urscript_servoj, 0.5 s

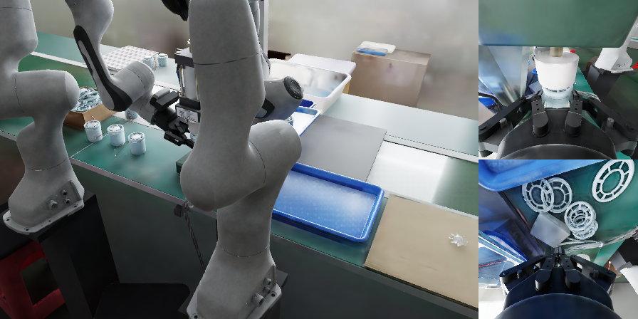R joints 71 13 -45 -149 95 145 -3, 397 -79 67, 12 56 -82, -98 21 0, 1. L joints 43 22 -54 -153 -89 131 121, 339 36 98, 0 -93 -38, -100 0 1, 51. Camera -515 -587 744, 72 40 -57, 48 -88 -1
servoj([1.2371, 0.2257, -0.7918, -2.5935, 1.6585, 2.5260, -0.0509]) # right
rq_move(251) # right
servoj([0.7480, 0.3907, -0.9433, -2.6675, -1.5582, 2.2863, 2.1033]) # left
rq_move(103) # left

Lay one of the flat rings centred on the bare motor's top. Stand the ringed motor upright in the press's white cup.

servoj([1.2387, 0.2183, -0.7928, -2.5968, 1.6576, 2.5304, -0.0495]) # right
rq_move(254) # right
servoj([0.7274, 0.4576, -0.9144, -2.6483, -1.5492, 2.3224, 2.1399]) # left
rq_move(222) # left
